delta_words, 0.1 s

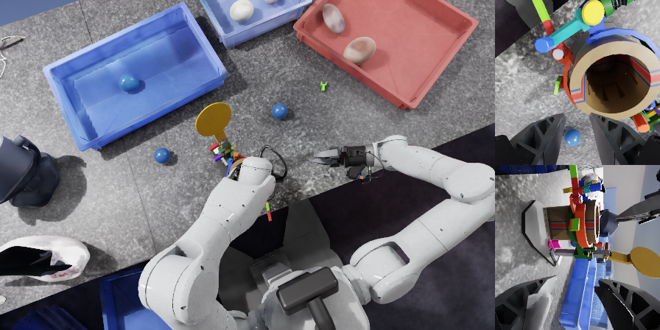R 240 1060 295, -96 26 0, -26 -96 7, 44. L 44 1013 232, 10 95 30, -98 3 21, 23. Camera 1257, 0 97 24, 100 0 0

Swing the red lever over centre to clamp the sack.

R right 0 close 1 L right 6 down 5 near 18 tipnear 5 ccw 7 open 1
